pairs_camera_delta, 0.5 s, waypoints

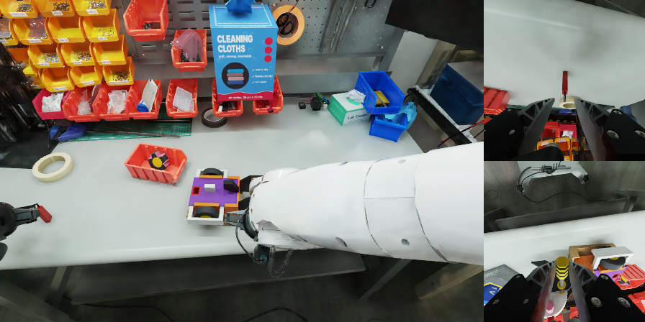R 29 146 636, -11 30 95, -99 -12 -8, 18. L -535 125 660, -15 1 99, -98 16 -16, 32. Camera 658, 0 -69 -73

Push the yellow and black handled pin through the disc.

R: position x=+1 y=-8 z=+9 rotation rx=-0.1 ry=+0.0 rz=-0.1 grip=-18 | L: position x=+0 y=+0 z=+0
